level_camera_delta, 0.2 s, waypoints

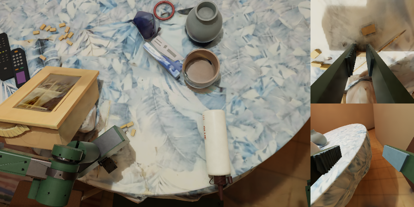R 373 664 -14, 11 37 92, 93 29 -23, 86. L -199 717 -2, -1 100 -1, -81 -1 -59, 18. Camera 731, -9 98 19, 100 9 0

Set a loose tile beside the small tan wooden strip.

R500502499 L501491499500500500482
